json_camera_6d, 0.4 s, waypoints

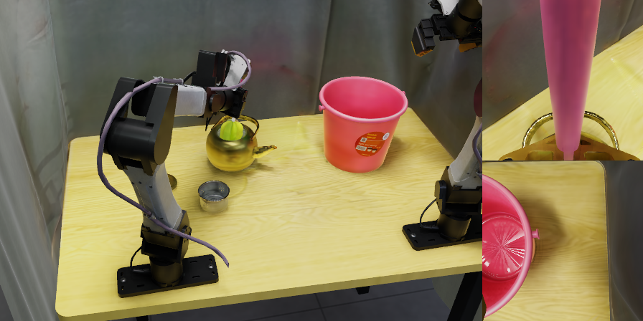R 454 -253 1214, -8 39 92, 99 -11 13, 94. L -13 -151 1279, 34 -13 93, 89 37 -27, 1. Camera 852, 0 -79 -61
{"right": {"position": [0.454, -0.253, 1.214], "rotation": [-0.152, -0.913, 0.379, 0.985, -0.110, 0.130], "gripper": 0.094}, "left": {"position": [-0.013, -0.151, 1.279], "rotation": [0.303, -0.921, -0.244, 0.890, 0.365, -0.272], "gripper": 0.001}}

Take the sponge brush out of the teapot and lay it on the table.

{"right": {"position": [0.454, -0.253, 1.214], "rotation": [-0.152, -0.913, 0.378, 0.985, -0.110, 0.130], "gripper": 0.094}, "left": {"position": [-0.021, -0.236, 1.209], "rotation": [0.180, -0.939, -0.293, 0.881, 0.286, -0.376], "gripper": 0.001}}
